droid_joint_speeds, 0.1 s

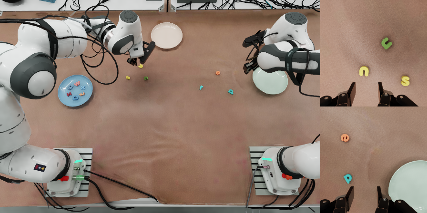R joints 13 -4 2 -144 -1 140 -9, 442 -404 154, 0 1 -100, 41 -91 -1, 44. L joints -15 33 -18 -105 19 137 75, 556 184 78, 3 2 -100, -86 51 -2, 43. Camera -36 52 1027, 32 1 -95, -1 -100 -1

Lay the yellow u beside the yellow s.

[0.00, 0.00, 0.00, 0.00, 0.00, 0.00, 0.00, 0.51, 0.02, 0.00, -0.01, -0.02, 0.00, 0.01, 0.01, 0.52]
